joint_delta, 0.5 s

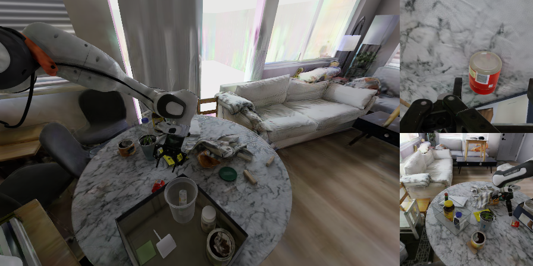R joints 11 42 -28 -90 13 98 124, 535 -124 87, -51 5 -86, 47 -82 -33, 69. Camera 240 -518 606, 67 47 -57, 58 -82 0

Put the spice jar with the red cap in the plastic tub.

R510503501451499545507501
